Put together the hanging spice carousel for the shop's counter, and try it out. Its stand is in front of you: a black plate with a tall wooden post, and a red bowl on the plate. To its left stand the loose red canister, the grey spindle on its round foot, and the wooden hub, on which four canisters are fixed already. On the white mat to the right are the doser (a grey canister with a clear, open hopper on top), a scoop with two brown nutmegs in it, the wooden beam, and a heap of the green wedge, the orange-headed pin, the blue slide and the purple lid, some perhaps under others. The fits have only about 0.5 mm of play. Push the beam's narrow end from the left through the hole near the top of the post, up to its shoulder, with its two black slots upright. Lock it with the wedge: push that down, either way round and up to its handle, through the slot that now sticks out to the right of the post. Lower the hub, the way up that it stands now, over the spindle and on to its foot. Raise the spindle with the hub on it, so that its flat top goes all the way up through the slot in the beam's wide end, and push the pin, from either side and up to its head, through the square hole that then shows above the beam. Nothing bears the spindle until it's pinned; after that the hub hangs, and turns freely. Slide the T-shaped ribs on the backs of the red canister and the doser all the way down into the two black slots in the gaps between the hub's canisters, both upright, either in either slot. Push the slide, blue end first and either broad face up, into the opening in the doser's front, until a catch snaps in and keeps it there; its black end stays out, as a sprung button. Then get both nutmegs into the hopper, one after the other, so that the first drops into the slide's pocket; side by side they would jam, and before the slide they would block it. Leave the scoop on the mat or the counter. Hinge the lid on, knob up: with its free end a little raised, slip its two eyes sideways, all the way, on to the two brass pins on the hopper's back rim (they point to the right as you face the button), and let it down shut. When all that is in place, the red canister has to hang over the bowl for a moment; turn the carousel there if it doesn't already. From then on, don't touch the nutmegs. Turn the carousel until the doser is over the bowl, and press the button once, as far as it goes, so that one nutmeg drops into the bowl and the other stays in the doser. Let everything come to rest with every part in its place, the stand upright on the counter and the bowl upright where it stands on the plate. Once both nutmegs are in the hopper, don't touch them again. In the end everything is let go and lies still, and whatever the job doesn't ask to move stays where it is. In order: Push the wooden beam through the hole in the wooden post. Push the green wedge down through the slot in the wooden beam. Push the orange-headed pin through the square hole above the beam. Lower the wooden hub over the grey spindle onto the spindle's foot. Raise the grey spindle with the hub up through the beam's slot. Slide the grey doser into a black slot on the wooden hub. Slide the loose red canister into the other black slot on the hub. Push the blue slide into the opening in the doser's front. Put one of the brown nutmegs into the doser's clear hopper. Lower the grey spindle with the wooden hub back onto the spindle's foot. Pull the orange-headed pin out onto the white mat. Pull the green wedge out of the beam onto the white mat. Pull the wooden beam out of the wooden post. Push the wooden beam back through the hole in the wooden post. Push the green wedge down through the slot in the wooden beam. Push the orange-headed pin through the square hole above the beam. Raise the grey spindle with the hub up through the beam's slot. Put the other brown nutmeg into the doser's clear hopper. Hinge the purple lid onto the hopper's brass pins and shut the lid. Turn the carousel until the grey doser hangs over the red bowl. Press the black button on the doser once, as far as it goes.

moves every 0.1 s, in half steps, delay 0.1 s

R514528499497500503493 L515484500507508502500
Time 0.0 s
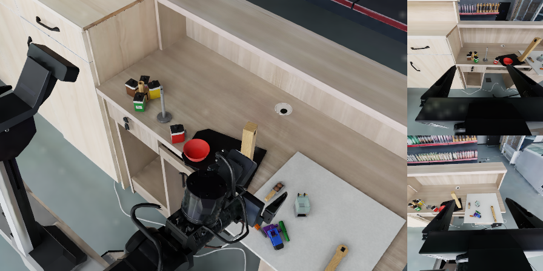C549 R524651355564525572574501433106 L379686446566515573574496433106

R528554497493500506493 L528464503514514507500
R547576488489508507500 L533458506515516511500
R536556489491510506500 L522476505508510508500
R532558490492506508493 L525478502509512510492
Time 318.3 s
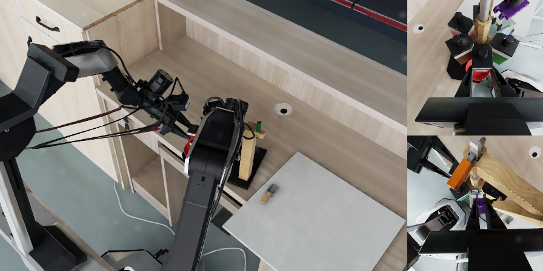C549 R508725440489576564598497520012 L489737456576560477471500404034

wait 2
R499504504498498500490
R498508509
R499508511
R496508509
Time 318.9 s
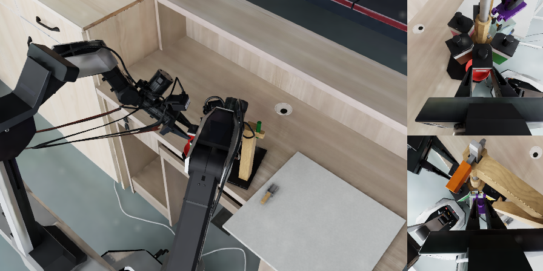C549 R508726441489577563598497521012 L489737456576560477471500404034

R498504509
R499504511
R500502506
hold
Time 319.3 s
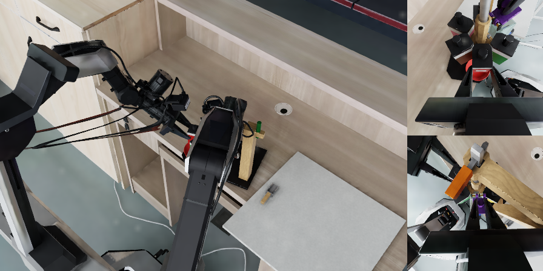C549 R507726443489577563598497521012 L489737456576560477471500404034

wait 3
R500500498
R497500497
R495500497
R496496499
R495498497
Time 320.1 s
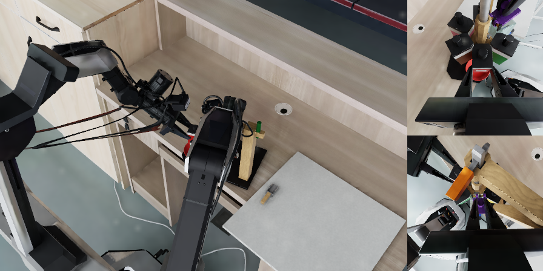C549 R507726443489577563598497521012 L489737456576560477471500404034

R495498497
R497498497
R498498499
hold
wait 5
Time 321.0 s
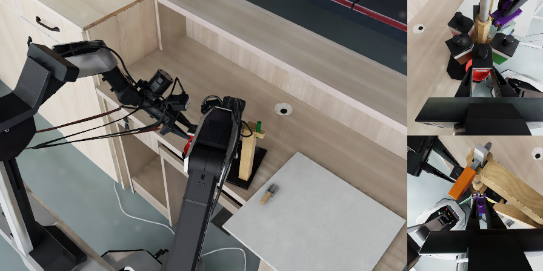C549 R506726442489577563598497521012 L489737456576560477471500404034

hold
R496500499498500500490
R491500498498502499490
R489500499
R492500500
hold
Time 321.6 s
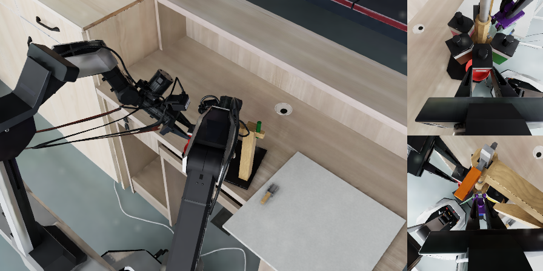C549 R505726442490578562598497520012 L489737456576560477471500404034

hold
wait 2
R500502498511500503490
R501502498524500504490
R502508493529498507490
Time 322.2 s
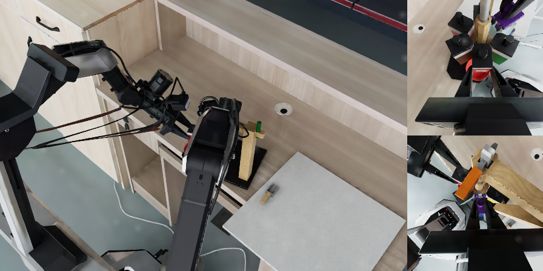C549 R505726442489573568598496520012 L489737456576560477471500404034

R502510491529498507490
R502510491526500506490
R503510495524500506490
R503508495516500504490
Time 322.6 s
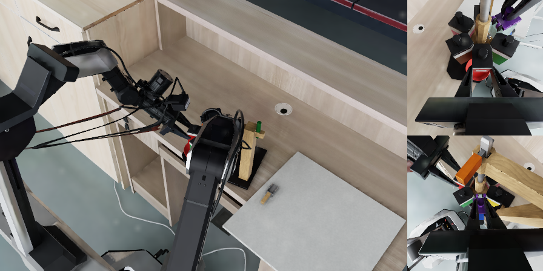C549 R505727441486557581598496519012 L489737456576560477471500404034

R501508498507500502490
R501506498502500501514
R501506498500498502512
R503506497500500502509
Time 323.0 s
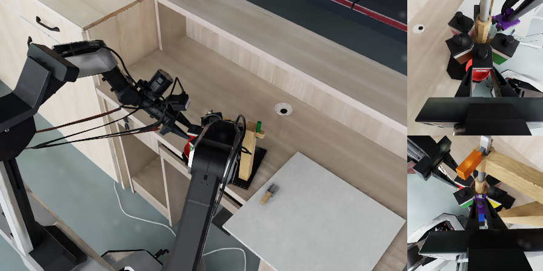C549 R504727441485554583598497520022 L489737456576560477471500404034

R506504499
R504504499
hold
hold
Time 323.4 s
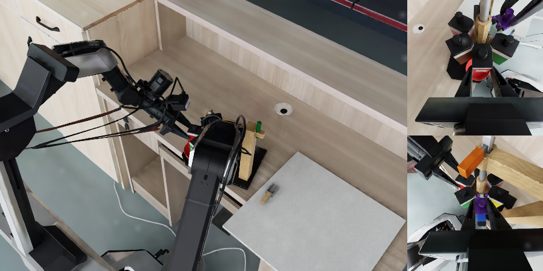C549 R504728441485554583598497520023 L489737456576560477471500404034

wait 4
R497500470498492499500 L500500500500500500515
R495500439495486497500 L500500500500500500515
R498496435495488497500 L500500500500500500513
R517506461493488498492 L472490511497504497500
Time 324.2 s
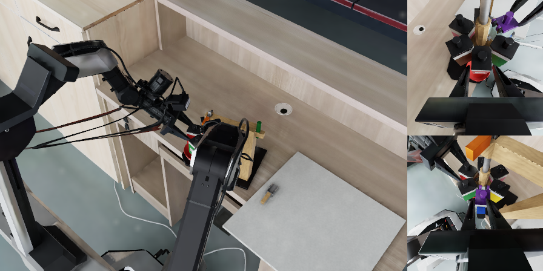C549 R504729433480556580596496527023 L490737456577560477470501404047

R532518486493484498492 L446478524496506493500
R539518500495488497495 L440478533498504492500
R541522508497492497484 L451508535495506489476
R534522512498492499484 L464532528492510485476
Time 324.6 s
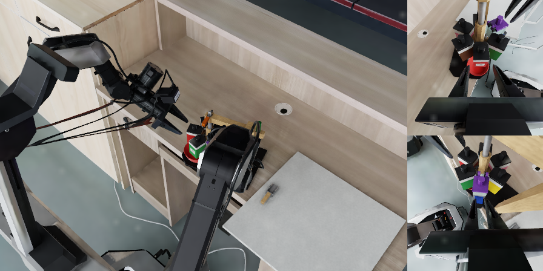C549 R509732431474560576593495536005 L483731459580551470464501407037

R533518515498494500495 L465548525493508489486
R521522511 L470544522494506493475
R510524508 L480528517496506493476
R503526503 L485520516499504494490
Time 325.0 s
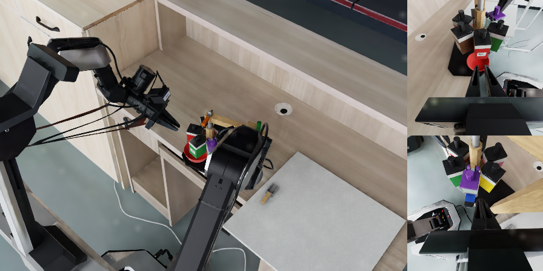C549 R513736432472561574592496538000 L478738462582544462459498409000

R501522504500498498500 L487516516499502494500
R503516505 L487514514499502496500
R503514505 L487516514499502496500
R503510505 L489514513499502496500
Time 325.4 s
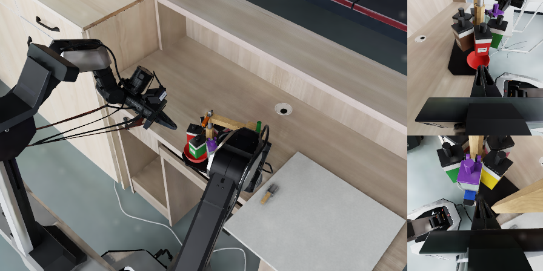C549 R513740433471561574592496539000 L477739464582540460457499410000

R503510503 L491514513501502496500
R503508503 L490514511501502496500
R503504503 L492510508
R503502503 L494508508
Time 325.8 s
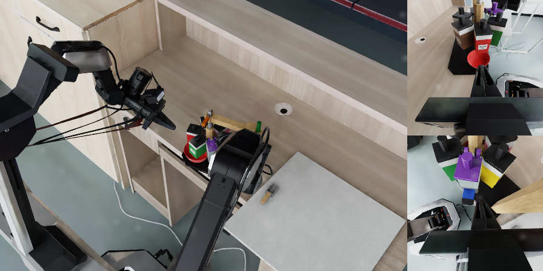C549 R513742432471562573592496539000 L476740465583537458455499410000

R503498503 L495504505
R503496505 L496504507
R501496506 L495504505
R501496504 L495504505
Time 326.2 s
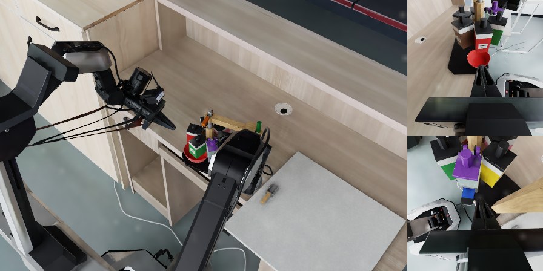C549 R514742433472561574592496539000 L476740465583537458455500411000

L497504503
L499504502
L498504500
hold
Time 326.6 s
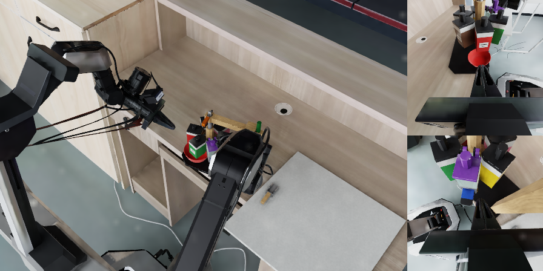C549 R514742433472561574592496539000 L475741465583537459456500410000

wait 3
R492498500499504502500
R483498498497510505500
R478498495497512505500
R472498495497510505500
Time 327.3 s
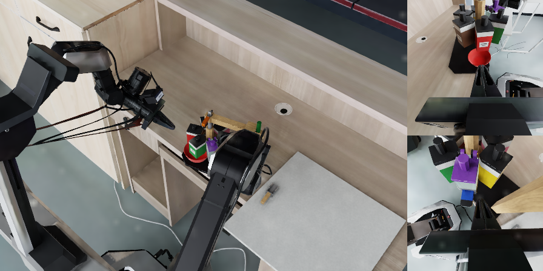C549 R513742433474561575594499534000 L475741465583537459456500410000

R461496493499514502500
R450498490500516500500
R428498491498516500500
R418500494498518500500
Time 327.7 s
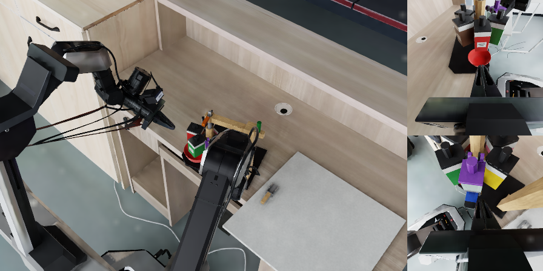C549 R506742432484562577598500520000 L475741465583537459456500410000

R415500507500518500500
R415504513499518502500
R420502526500518502500
R424504535500516500500
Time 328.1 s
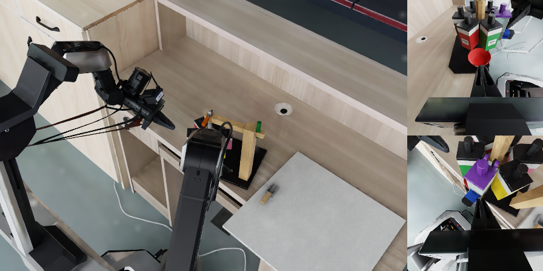C549 R493741435497562579600500503000 L475741465583537459456500410000

R433504546500518500500
R441502554500518500500
R451502560500518500500
R462502563500518500500
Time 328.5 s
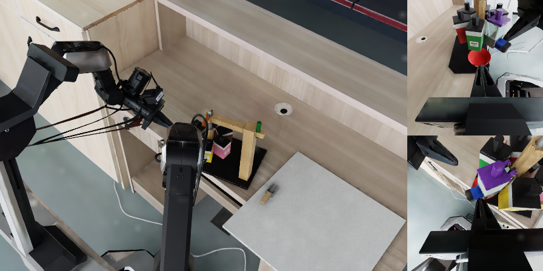C549 R484741445509561578599500488000 L475741465583537459456500410000

R473502556500516500500
R481504548500514500500
R490506535500512500500
R495506528500508500500
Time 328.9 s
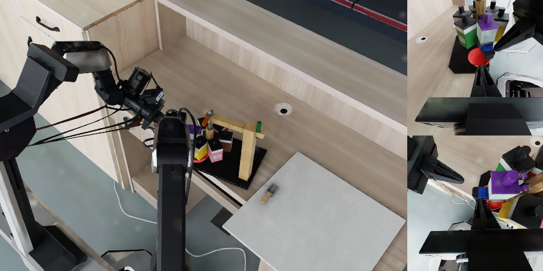C549 R482741454517561577598500478000 L475741465583537459456500410000

R498506523498508500500
R500504523500508500500
R497502521500508500500
R498502517500508500500
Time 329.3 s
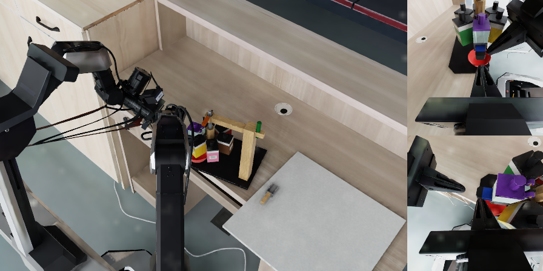C549 R482741458521561576596500473000 L475741465583537459456500410000

R494500501
R491498488
R489494482
R487492483
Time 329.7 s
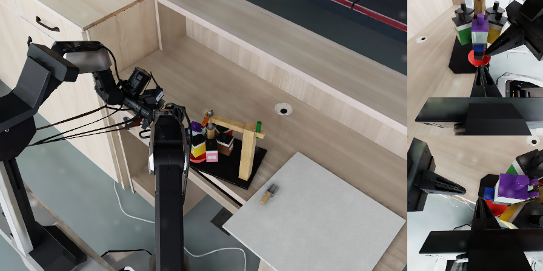C549 R481742458523562575596500471000 L475741465583537459456500410000

R488488486
R491488488
R491492488
R493492489
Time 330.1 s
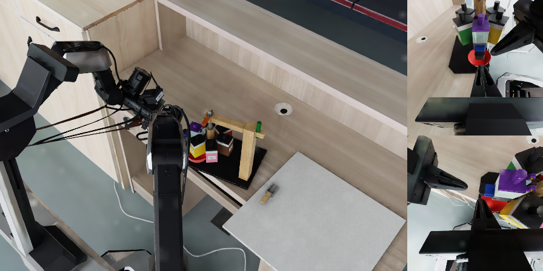C549 R480740456523562575596500471000 L475741465583537459456500410000

R494494491
R495496495
R497498497
R497498497
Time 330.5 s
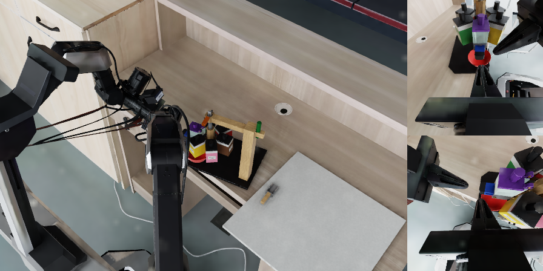C549 R479740455523562575596500471000 L475741465583537459456500410000

R497498497
R498498499
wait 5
L505502497498502500500
L511502493498502499500
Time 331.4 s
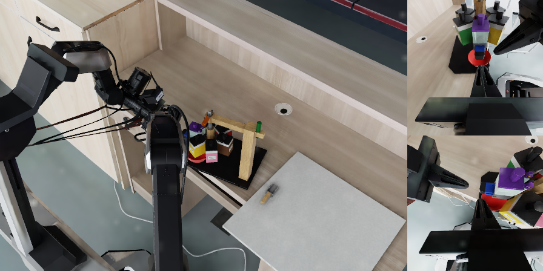C549 R479739455523562575596500470000 L475741465583537459455500411000

L515504492
L515504492497502497500
L518504489497502495500
L516502490
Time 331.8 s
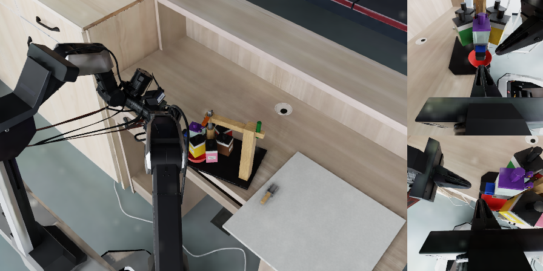C549 R479739455523562575596500470000 L477742465584535458454502411000

L514502488496502499500
L516500490495502497500
L516500490
L516502490
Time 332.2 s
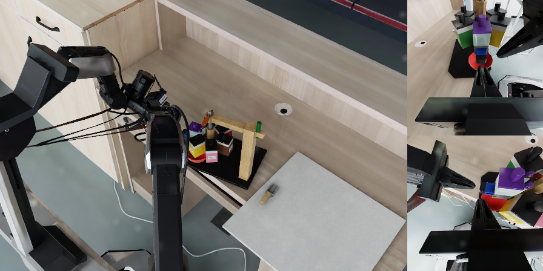C549 R479739455523562575596500470000 L479743464584533457454502411000

L518500489
L515498492
L512498491
L514500490
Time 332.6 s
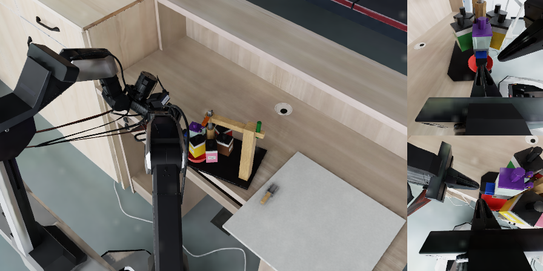C549 R479739455523562575596500470000 L481742463584532456453502412000

L517498487
L517498487
L516498488
L514498490
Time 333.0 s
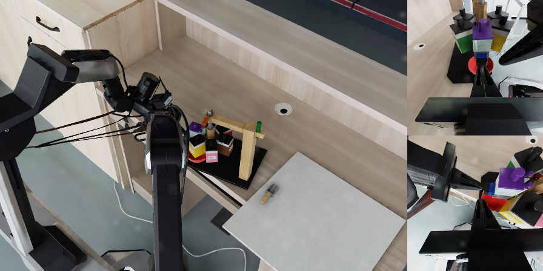C549 R479739455523562575596500470000 L484742462584532456453502412000

L512498491
L510498491
L508498492
L507498494
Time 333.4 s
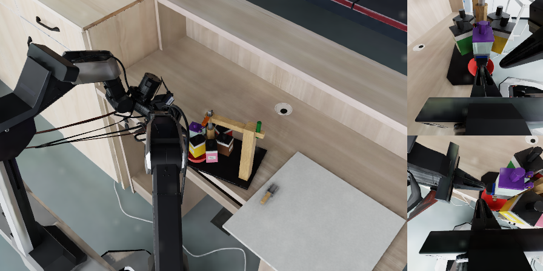C549 R479739455523562575596500470000 L485742462584532456453502412000

L505498495
L505498495
L503498495
L503498495
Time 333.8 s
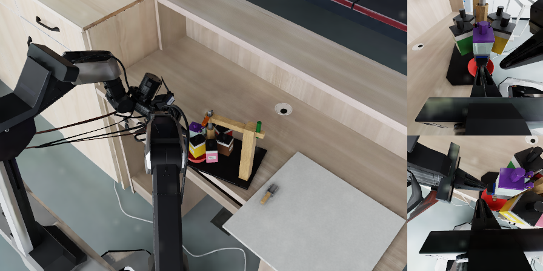C549 R479739455523562575596500470000 L485742461584532456454501411000

L503498497
L503498497
L501498496
L501498496
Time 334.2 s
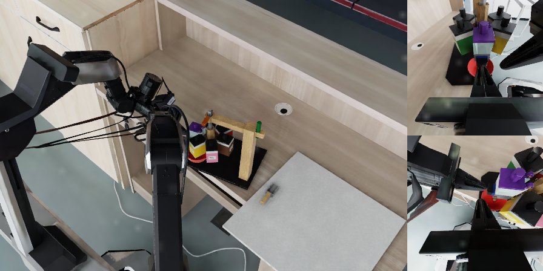C549 R479739455523562575596500470000 L485742461584533456454500411000

L500500500
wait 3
R497488488500500500519 L491500506
R492476477500500500519 L480500511
R490470476500500500529 L471502516
R491468482502500500517 L467504523
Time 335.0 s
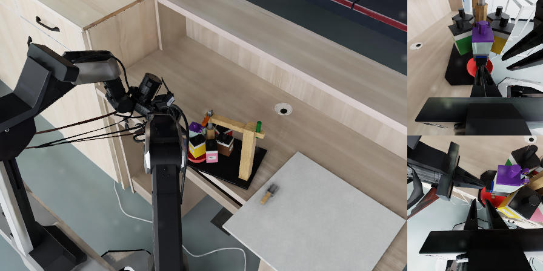C549 R478738452524562575595500470020 L484743461583532455453499412000

R495476487502500500515 L462504530504498499518
R496484491500500500507 L462502530504498499518
R496490493 L464502528502498500513
R499494496 L475502523
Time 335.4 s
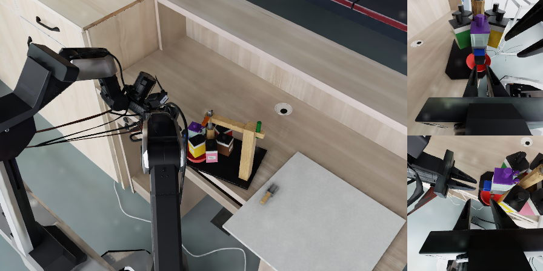C549 R477734451524561575595500470039 L479743463583532455453499412017

R499500496 L478504520502496500522
R499500496 L478504518504498499522
R499500496 L476504520502498500513
L477502522
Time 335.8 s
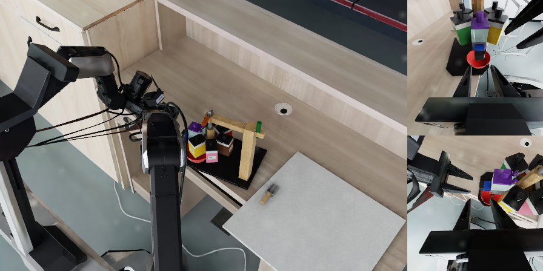C549 R477733450524561575595500470039 L476743465584532455453499412039

L478502520
R499500496 L480502517
L479502516
L483502515
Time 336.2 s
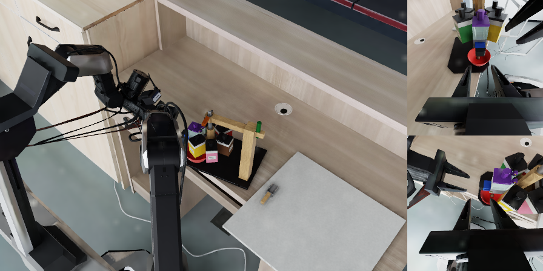C549 R477733450524562575595500470039 L474743467584532455453499412040

L489502513
L491502513
L490502511
L490502511
L491502513
